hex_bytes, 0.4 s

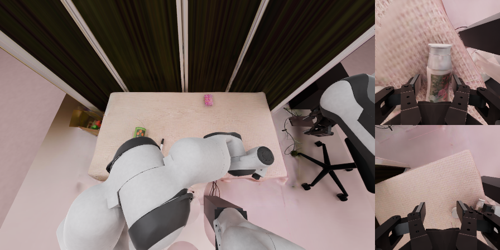R 483 489 211, 5 100 3, -30 4 -95, 50. L 286 816 90, 0 100 0, -53 0 -85, 50. Camera 834, 0 92 40, 100 1 0

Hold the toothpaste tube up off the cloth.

7FC8028008008008006967FC7FF7FF800800800696
